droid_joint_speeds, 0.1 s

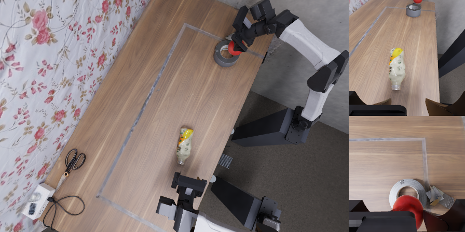R joints -27 122 116 -54 -15 -23, 456 -450 143, 55 1 -84, 0 -100 -1, 64. L joints 9 121 109 -78 50 88, 418 215 135, 13 -75 -64, -98 -18 2, 74. Camera 519 143 987, 8 -16 -98, -91 -43 0

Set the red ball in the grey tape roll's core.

[0.03, 0.11, 0.14, -0.04, 0.03, 0.02, 0.19, 0.00, 0.00, 0.00, 0.00, 0.00, 0.00, 0.00]
